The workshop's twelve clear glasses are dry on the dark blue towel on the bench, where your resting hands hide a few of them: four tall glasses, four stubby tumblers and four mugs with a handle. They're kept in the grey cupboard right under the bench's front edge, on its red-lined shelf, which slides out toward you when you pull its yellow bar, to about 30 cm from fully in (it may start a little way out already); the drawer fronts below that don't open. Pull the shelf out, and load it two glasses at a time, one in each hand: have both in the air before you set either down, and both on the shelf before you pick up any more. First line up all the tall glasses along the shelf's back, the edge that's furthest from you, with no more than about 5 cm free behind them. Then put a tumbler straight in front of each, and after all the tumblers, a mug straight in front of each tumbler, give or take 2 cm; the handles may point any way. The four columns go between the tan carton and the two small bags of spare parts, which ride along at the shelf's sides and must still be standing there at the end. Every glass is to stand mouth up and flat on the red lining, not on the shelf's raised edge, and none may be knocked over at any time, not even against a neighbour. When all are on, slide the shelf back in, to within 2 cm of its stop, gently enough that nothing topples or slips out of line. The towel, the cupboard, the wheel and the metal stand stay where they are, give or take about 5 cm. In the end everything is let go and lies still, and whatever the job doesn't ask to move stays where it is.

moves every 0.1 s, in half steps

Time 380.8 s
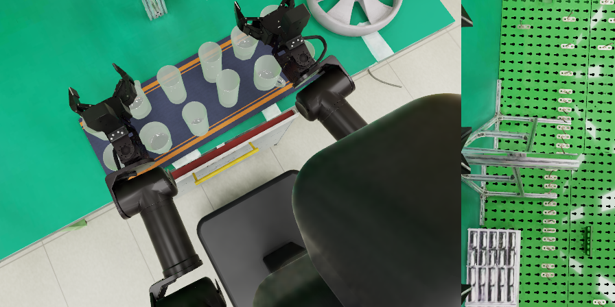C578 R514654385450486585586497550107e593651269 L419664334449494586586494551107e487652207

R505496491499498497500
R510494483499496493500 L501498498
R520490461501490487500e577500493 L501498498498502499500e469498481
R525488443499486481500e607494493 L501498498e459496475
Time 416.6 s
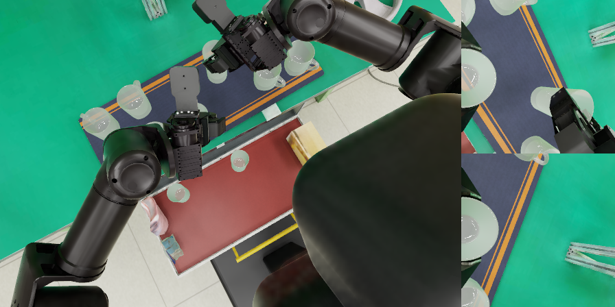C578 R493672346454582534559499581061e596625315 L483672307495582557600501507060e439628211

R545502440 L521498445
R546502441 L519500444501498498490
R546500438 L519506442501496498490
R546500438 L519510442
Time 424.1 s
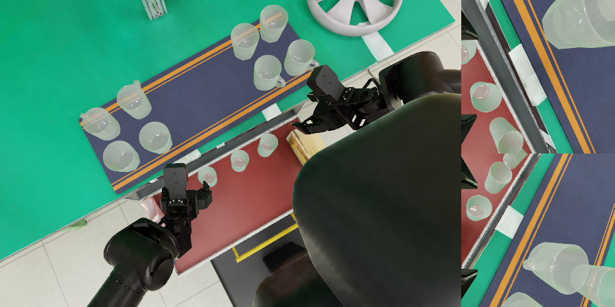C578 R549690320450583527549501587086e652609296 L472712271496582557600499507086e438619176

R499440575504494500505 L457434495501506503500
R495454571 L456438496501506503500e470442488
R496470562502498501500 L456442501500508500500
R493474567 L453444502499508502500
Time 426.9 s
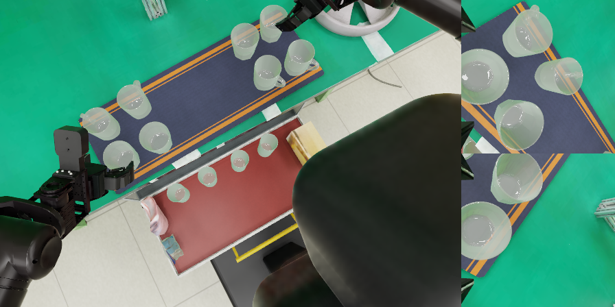C578 R536681385447582521536500593099e622613318 L431681282506582557599500490099e425593177

R495498504 L495500502
hold
hold
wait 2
R497506501500494500500 L501508503
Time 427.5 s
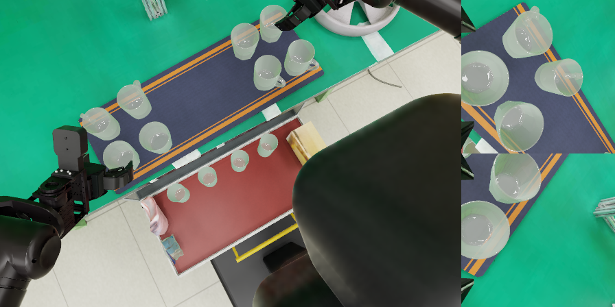C578 R536681385446582520536500593099e621613318 L431682283505582557599501490099e425594178

R496514503500488500500 L502516505
R490532506501488498500 L505532512
R484546507501488498500 L506546517
R477552504498492499500 L509552521
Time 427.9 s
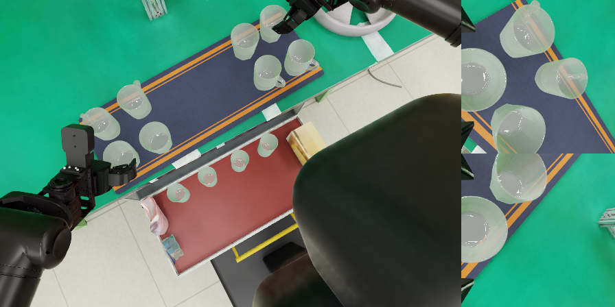C578 R533688387445582516527499596099e617614319 L431688285505582557599501490099e426601180

R478554506 L506552522
R482538504 L505540516
R487528499 L505528512
R495512502500502500468 L502512505501500498469
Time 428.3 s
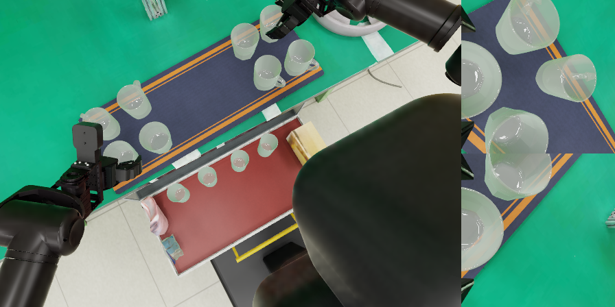C578 R530695388445582516527500596096e612617319 L432695289506582557599500490095e428608183

R498506499500500500468 L502504501501500498469
R500500500500500500474 L500502500500500500477
R500502500500500500490 L499502497499500502489
R500502500500500500489 L499502497499500502489
R503502499500500500489 L499502497500500500489
R501488498 L499494497
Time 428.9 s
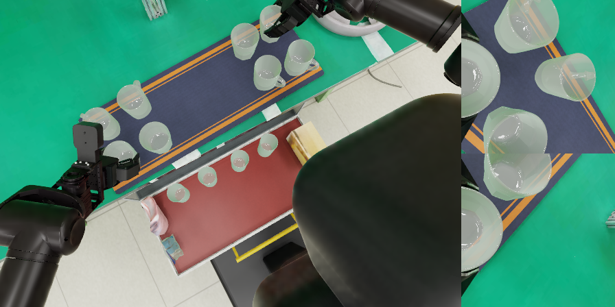C578 R530695387445582516527500596079e612616319 L432695289506582558599500490080e428607183

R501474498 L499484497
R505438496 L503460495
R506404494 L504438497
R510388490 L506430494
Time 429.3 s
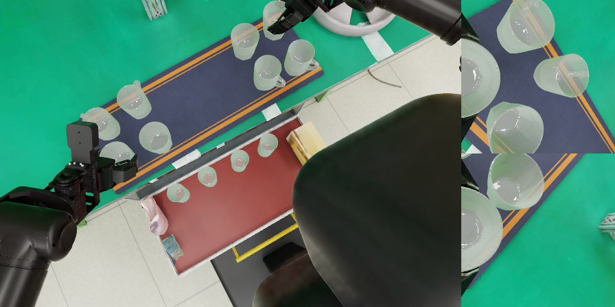C578 R531687384446583514527501596079e616613320 L432690287506582557599499490080e427603181

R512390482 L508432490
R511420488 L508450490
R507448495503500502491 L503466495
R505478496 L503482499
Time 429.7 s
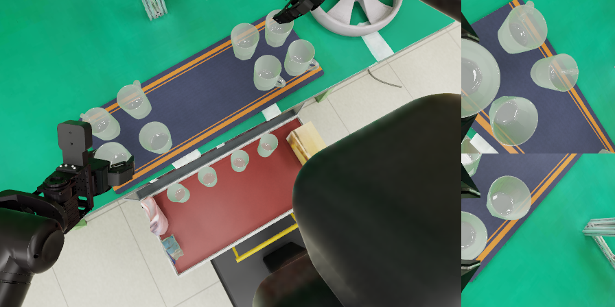C578 R533671381445582515527500596068e623608320 L433680284506582557599500490080e425595179

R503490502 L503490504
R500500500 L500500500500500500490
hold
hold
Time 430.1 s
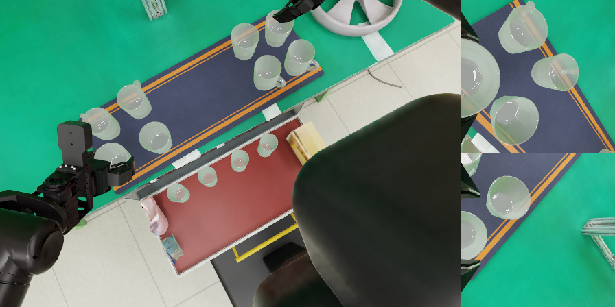C578 R533670381445582516527499596068e624608320 L433680284506582556599500490080e425595179

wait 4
R504504500500504500500
R507510499500508500500
R517522498500516500516
R522528498500520500516
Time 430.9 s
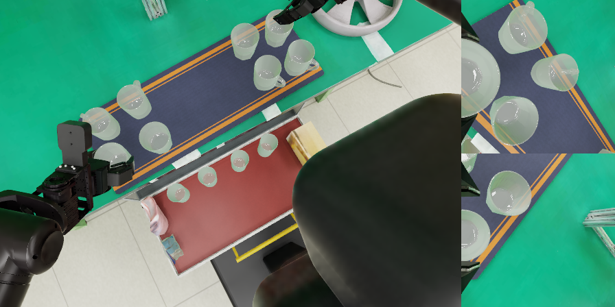C578 R535672381446582521535499594075e625610319 L433680284506582556599500490080e425595179

R520526497498516499512
R517522498498512499516
R514516499500512500513
R511516497499512502510
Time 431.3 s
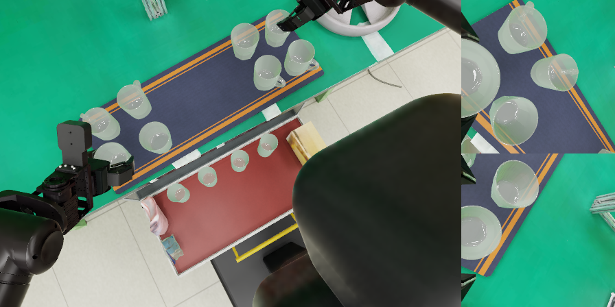C578 R538676381449582526544499590094e626612316 L433680284506582557599500490080e425595179

R511516497499510502500
R510514499500508500500
R505508498
R504508497500506500500
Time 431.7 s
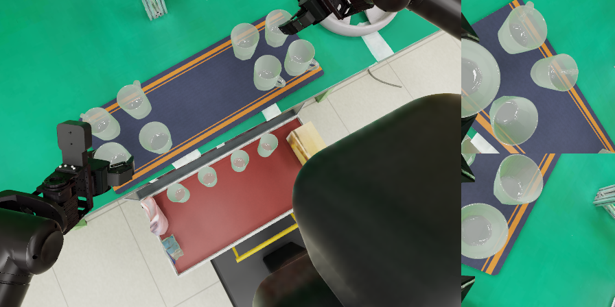C578 R540679381450582529549499587096e627614315 L433680284506582557599500490080e425595179

R507510499500508500500
R505508498
R503504499
hold
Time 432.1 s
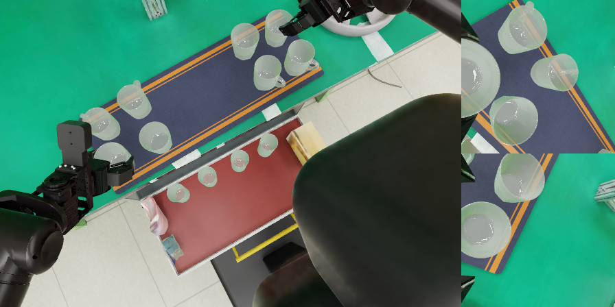C578 R540680381451582530551499586096e627615314 L433680284506582557599500490080e425595179

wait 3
R496508503500506500500
R493516505500510500500
R485538506497512501500
R481552510497512501500
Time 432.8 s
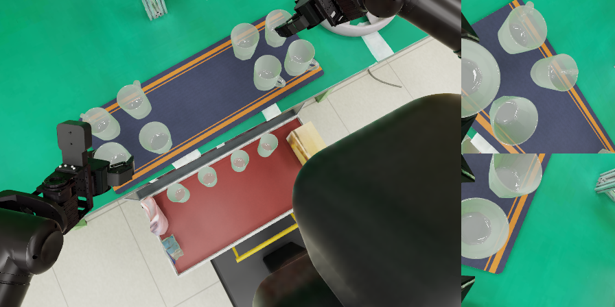C578 R538684382453582533557500582096e624618314 L433680284506582557599500490080e425595179

R478558511498508499500
R478558511
R482544508
R485528506
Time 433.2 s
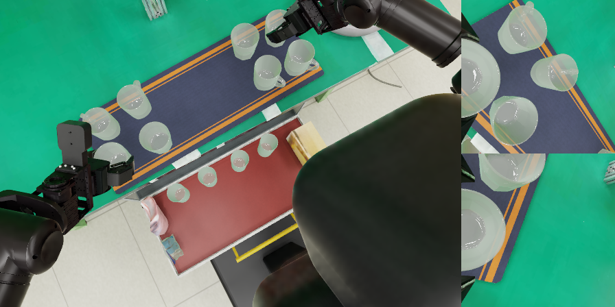C578 R535694384454582534559500581096e618622313 L433680284506582557599500490080e425595179

R494512503502498501471
R497504501500498500471
R500502500500500500478
R503502499500500500490
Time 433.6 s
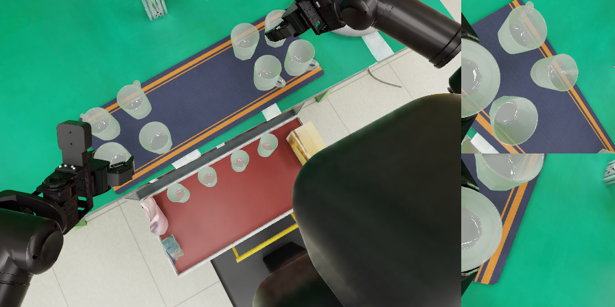C578 R534695385453582534559500581078e617622314 L433680284506582557599500490080e425595179

R503502499500500500490
R501502498500500500490
R501488498
R501474498
R505438496
R507406495
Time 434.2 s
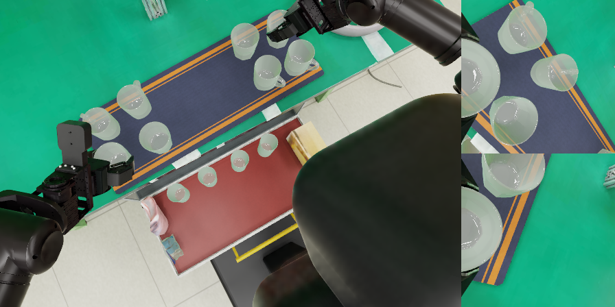C578 R535689382454583532559501581078e620621314 L433680284506582557599500490080e425595179

R509390491
R512390486
R510418490
R507446495
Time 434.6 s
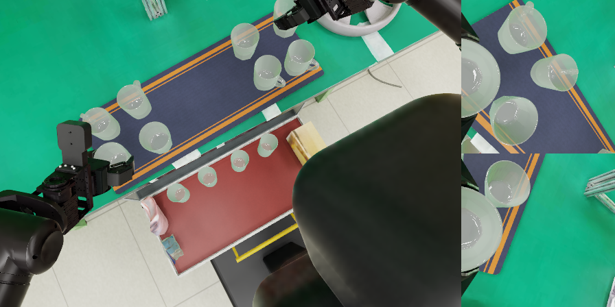C578 R537673379454582533559500581078e625617314 L433680284506582557599500490080e425595179

R504476497
R501488503
R502494505
R500492504
R499492506
R499492506
R498494503
R498494503
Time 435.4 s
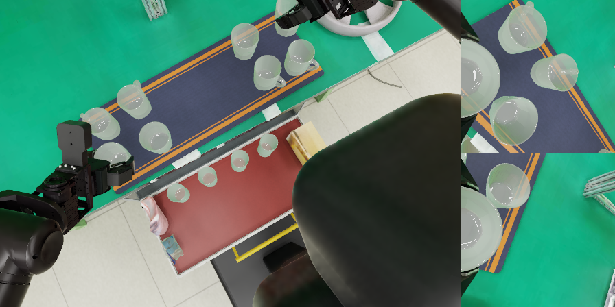C578 R538671378454582534559500581078e626616314 L433680284506582557599500490080e425595179

R499496502
hold
hold
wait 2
R501500487 L505502498
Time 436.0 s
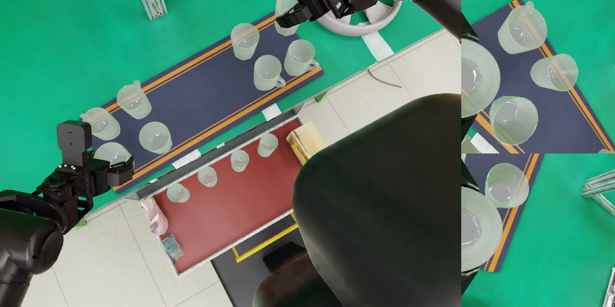C578 R538670378454582534559500581078e626616314 L433680284506582557599500490080e425595179

R500500475 L510502494
R500504450 L525508489500496500490
R504506431 L533512482500494500490
R504508422 L545516477498494499490
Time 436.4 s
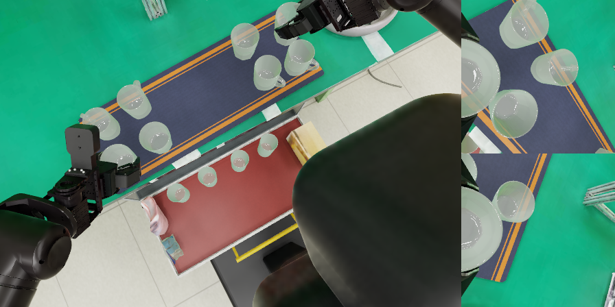C578 R537669370453581535559499581078e629618311 L437680283504581558600500493080e425594178

R506508423 L547518473498494499490
R504508422 L549518474498494499490
R504508422 L547520473498494499490
R503508421 L547522473498494499490
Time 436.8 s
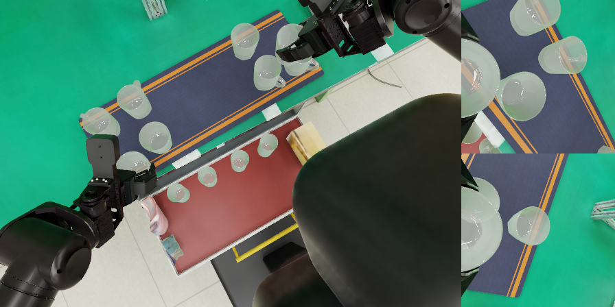C578 R538669354454581535559499581078e634621305 L446683279500581558600501499080e426595176

R503506421 L546524471498494499490
R503506421e524502477 L546526471498494499490
R503506424e523502476 L548526472498494499490
R504510422 L545528472499494497490
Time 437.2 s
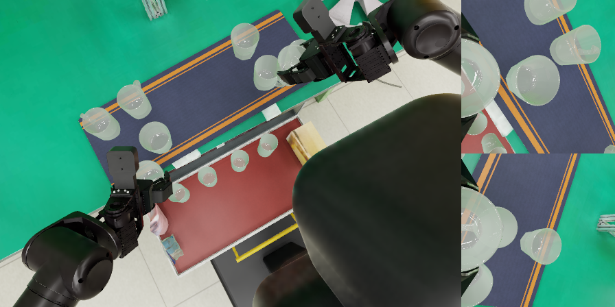C578 R538669340454581535559499581078e638622300 L454688274497581558600501504080e427597175

R502510419 L543530471499494497490
R501510420 L540534469498494499490
R501514420 L542534470498494499490
R497520418 L539536471498492499490
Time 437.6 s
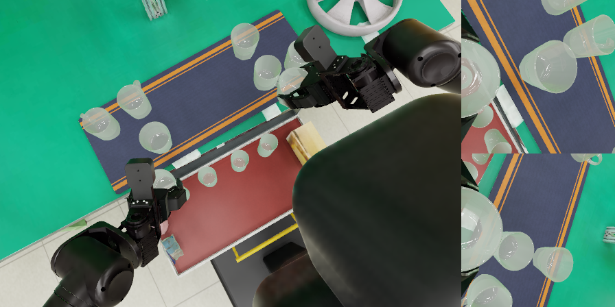C578 R538670328454581536559499580078e641624295 L459693270494581558600501508080e429601173

R494526416 L536538472497492496490
R493530418 L534540471497494496490
R492534420 L525542471498494499490
R491540422 L524544470498492499490
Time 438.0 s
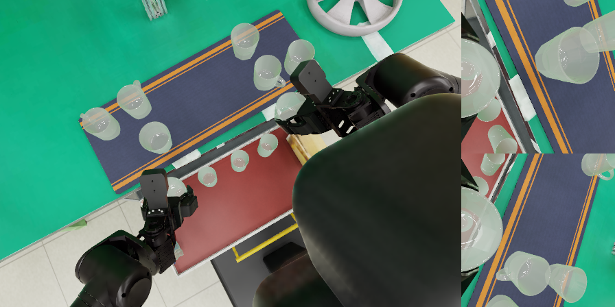C578 R537674314454581536559498580078e642628288 L465699266492581558599500513080e432606171

R487544424 L524546470498492499490
R487550429 L522546469498492499490
R486552430 L519546469498492499490
R484558434494498499490 L517548470498494499490
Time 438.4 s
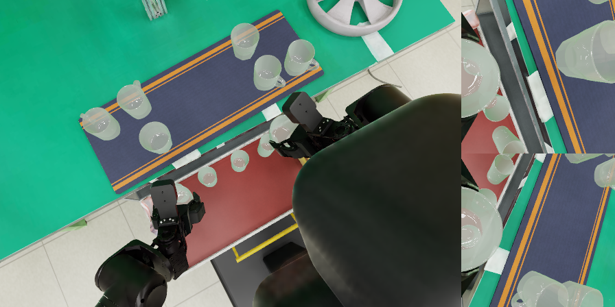C578 R534683303454581537559498580078e641633281 L468707262489581557598500519080e436611169

R482562437494498499490 L514550471498494499490
R483564445 L512550470498492499490
R482566446 L511548472498492499490
R483568449 L511550472497492498490
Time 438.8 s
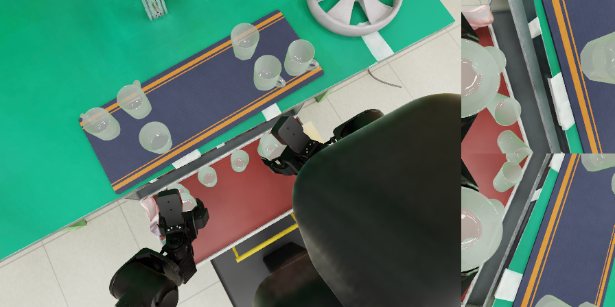C578 R530696294454581536559498580078e637638274 L469718257486581557597500525080e441617167

R481570453 L508550473498494499490
R481570455 L507548474498494499490
R481568455 L507550474498492499490
R481568455 L507550479498492499490e535530490
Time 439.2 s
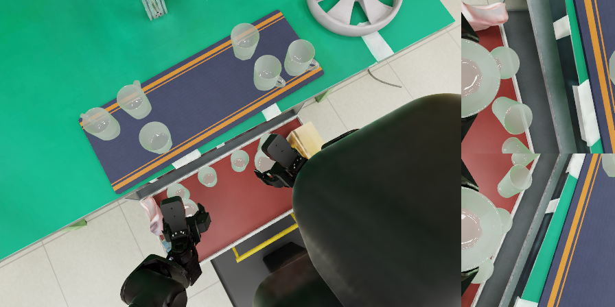C578 R526709288454581536559499580078e633642269 L470727253483581556595500530080e446622166

R480568454 L507552479498494499490
R480570457 L503552481
R480570457 L502552485498496499490
R483570465 L504552489
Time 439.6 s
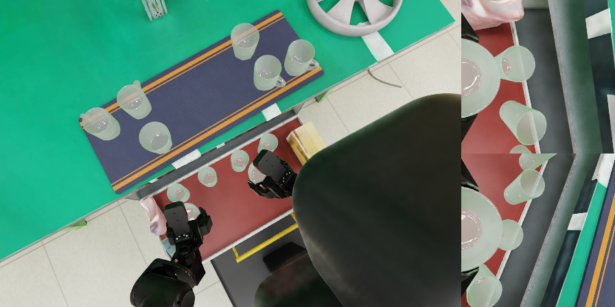C578 R523721282454582535559499580078e628645265 L470735251482582555595499533080e451627165

R483570468 L504550493
R486572476 L503550495
R487572479 L502550497
R487574486 L500550500
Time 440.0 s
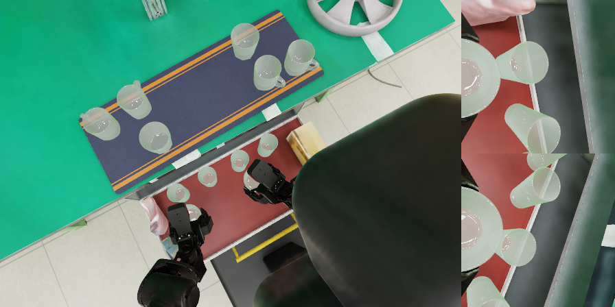C578 R520737279454582535559499580078e621648262 L470746250482582555594499533080e457633168

R490574490 L499550502
R491572495 L500550504
R493566496 L500546504
R495544497 L501530503
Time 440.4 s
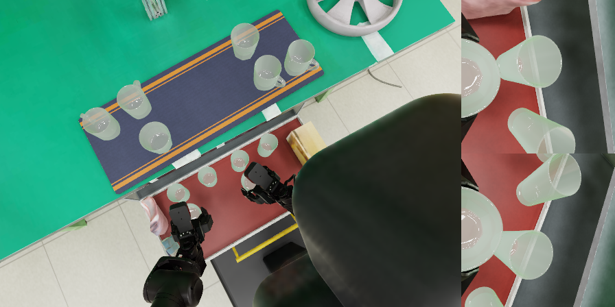C578 R519750279454582534559499580078e613650260 L469755251482582555594499533080e461638172

R496536495 L502524501
R493534496 L504522500
R496534495 L505520498
R495526493 L503516499
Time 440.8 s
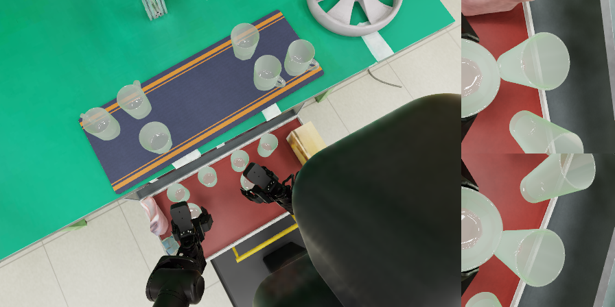C578 R519757280454582535560499580078e609651260 L469759251481582555594499533080e464640174

R495522493 L504514500
R495512493 L504510500
R497510494 L505506498
R495512493 L504506497
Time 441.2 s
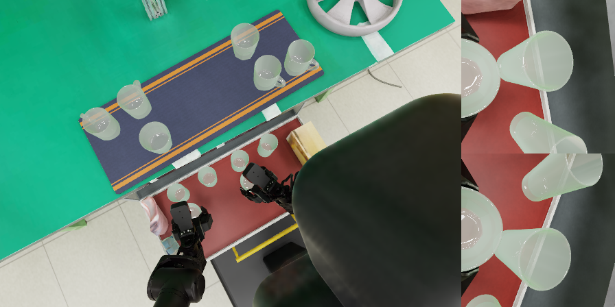C578 R519759280454582535560499580078e606652260 L469761251481582555594499533080e465641175

R496516491 L505508498
R496516491 L505508498
R496512491 L505506498
R496506491e492500510 L505504498
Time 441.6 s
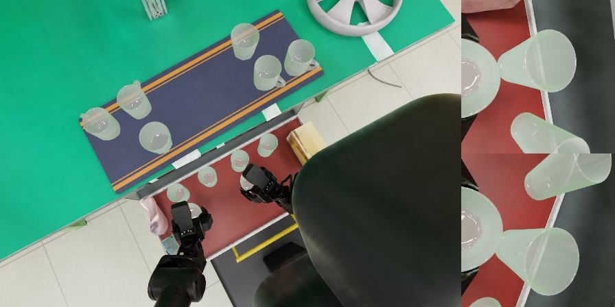C578 R519762280454582535560499580078e604652259 L469762251481582555594499533080e465641175

R496502491e497500510 L505502498
R499502493 L505502498
R501502494 L505502498
R501502494 L505502498
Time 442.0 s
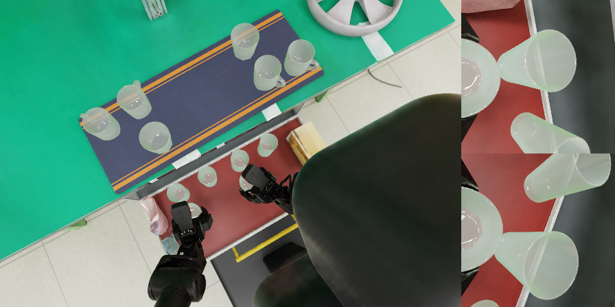C578 R518762280454582534559500581078e603652260 L469762252481582555594500533080e465641175

R501502494 L505502498
R501502494 L505502498
R502502497 L505502498
L505502498
L505502498
L505502498
L505502498
L505502498
R501500498500500500521 L505502498500500500520
R501500498500500500521 L505502498500500500520
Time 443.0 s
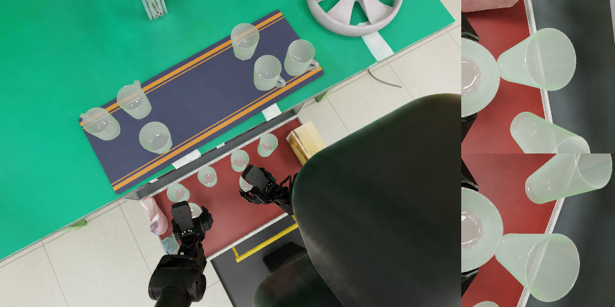C578 R518762279454582534559500581087e603652260 L469762252481581555594499533088e465641175

R500500500500500500517 L504502497500500500516
R499500502500500500506 L498502495499500502505
hold
hold
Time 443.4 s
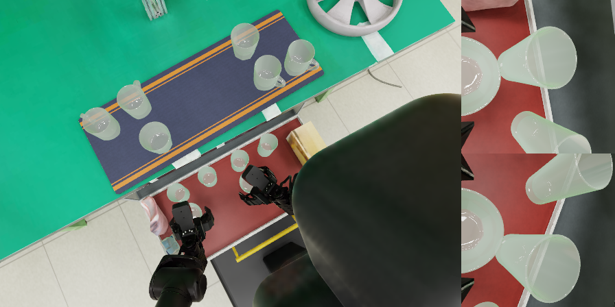C578 R518762279454582534559500581098e604652261 L469762252481581555594500533099e466641175

hold
R503486499 L501496498
R504474497 L501492498
R507454495 L502482497
R513438493 L499478493
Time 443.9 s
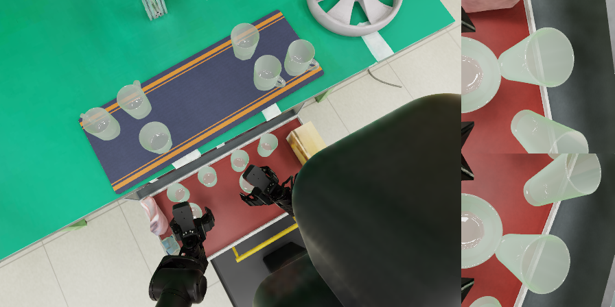C578 R519755278454582534559500581098e609651262 L470760251481581555594500533099e464640174

R512428502 L501474494
R510428510 L501472494
R510424524 L500464496
R508422532 L499460493
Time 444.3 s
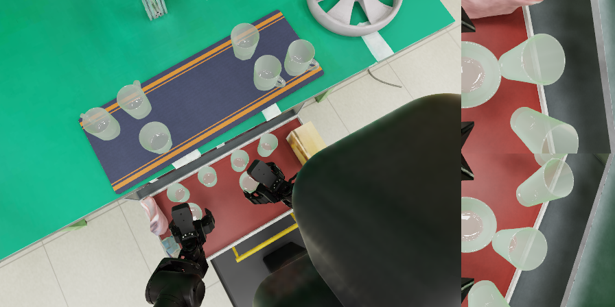C578 R521743279454582533558500581098e619649265 L470755250481582555594500533099e462637171

R510408544502504501500 L497446501
R511394550 L497436510500502500500
R509384553 L494430524501504498500
R511384554 L492430530501506498500
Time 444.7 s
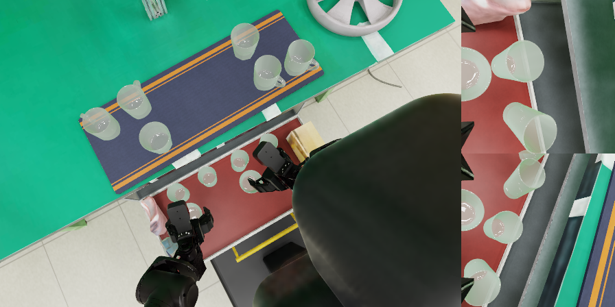C578 R524721288455583533560500580098e628644272 L470742252482582554595500532099e454631168

R508386564503504502500 L488430534
R507390570503504502500 L487430536502504501500
R501406572 L488438534
R499420572505502503500 L490446531502504501500
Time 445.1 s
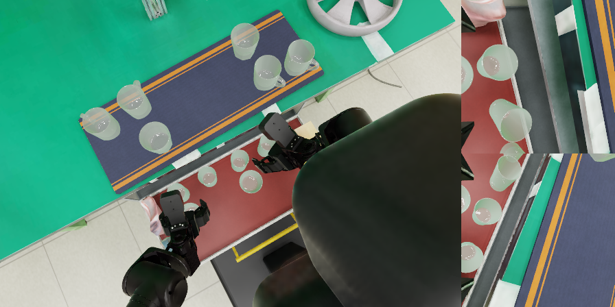C578 R526702299455583534561501579098e632640279 L468730257484582555596500529099e447625168

R498430574 L491448529
R497434576503504502500e490494531 L488446530502504501500
R495444579504504500500e483496530 L487438536502506501500
R490450577 L485434540502506501500
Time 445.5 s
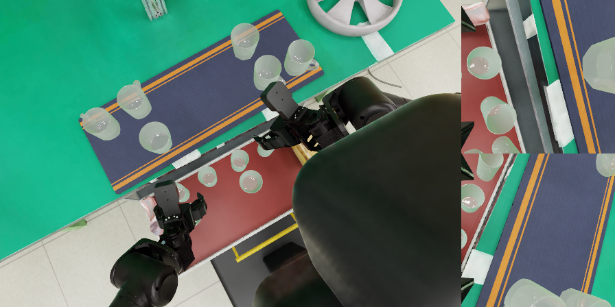C578 R525691312456583534562500579098e630638285 L467720263486582555596499526099e443621169

R489458578 L484432546e481484510
R488464580503504502500 L483432548502504501500e483486511
R487470577 L483432548502506501500
R487474577 L479432550503506502500
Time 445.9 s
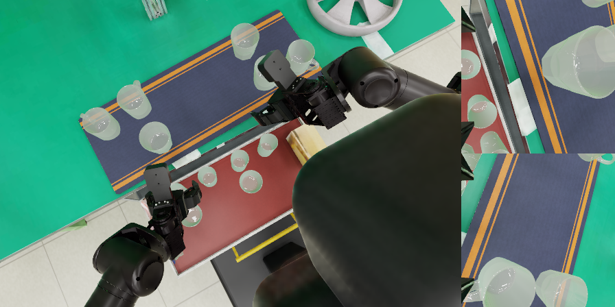C578 R524685326456582535562500578098e626636293 L464707270488582555597499523099e439618172

R485478581 L478436552503504502500
R485482581502504501500 L478436552503504502500
R483484580 L478438556503504502500
R481488579 L475438557503504504500
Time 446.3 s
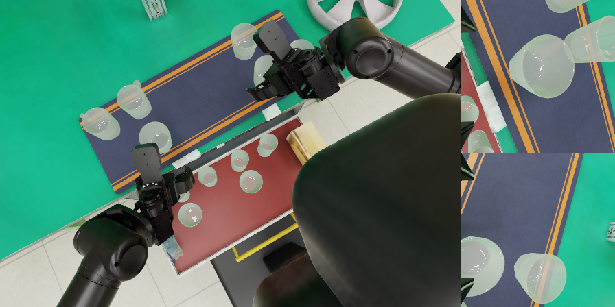C578 R521683341456582536564500577098e621634300 L461697279489582555598499521099e435617177

R481490579 L476440560503504502500
R483492575502502501500 L478440561503506502500
R482492574 L476448555
R484492569 L476456551
